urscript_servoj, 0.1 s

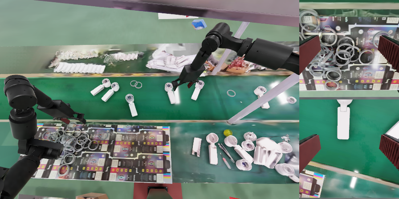R joints 9 59 1 -58 99 76 39, 585 -140 167, 17 9 -98, 25 -97 -5, 86. L joints 50 72 -96 -114 -49 143 -50, 372 464 140, 1 -2 -100, -1 -100 2, 86. Camera 114 33 810, 52 3 -85, 1 -100 -3
servoj([0.1658, 1.0348, 0.0237, -1.0202, 1.7327, 1.3302, 0.6727]) # right
rq_move(0) # right
servoj([0.8675, 1.2507, -1.6831, -1.9933, -0.8549, 2.5009, -0.8671]) # left
rq_move(0) # left

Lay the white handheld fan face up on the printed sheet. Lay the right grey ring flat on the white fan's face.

servoj([0.1154, 1.2088, -0.0944, -0.8447, 1.7304, 1.1891, 0.7031]) # right
